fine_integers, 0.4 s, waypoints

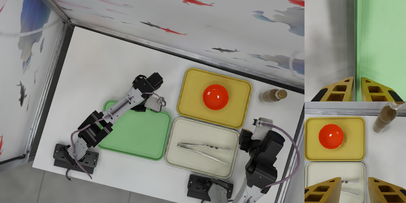R 270 -354 319, 47 1 -88, -2 -100 -2, 31. L 282 82 47, -29 3 -96, -96 -1 29, 7. Camera 255 1 1543, 4 2 -100, 22 -98 -1
26952,-35351,31919,-30330,312,-7569,3131,28178,8200,4699,20844,-20667,-3433,733

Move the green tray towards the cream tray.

26960,-35351,31911,-30330,313,-7568,3152,27855,7933,4573,20419,-20795,-3324,0
